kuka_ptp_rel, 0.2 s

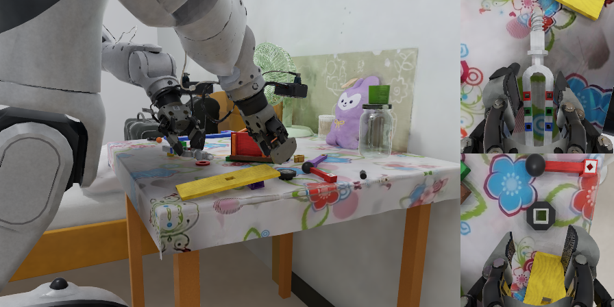R joints -62 -38 31 -116 -37 52 46, 370 -190 55, 50 5 -86, 9 -100 0, 59. L joints 64 -56 -19 -111 65 -8 -40, 229 -46 52, 16 -65 -74, -97 -24 0, 39. Camera -22 -813 207, 41 89 -20, 91 -42 0

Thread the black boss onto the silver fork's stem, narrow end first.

R: PTP_REL {A1 -0.12, A2 -1.81, A3 -0.01, A4 3.49, A5 0.19, A6 -1.74, A7 -1.47}
R: GRIP(59.8)
L: PTP_REL {A1 -0.02, A2 -0.03, A3 0.01, A4 0.02, A5 -0.05, A6 -0.03, A7 -0.10}
L: GRIP(28.2)
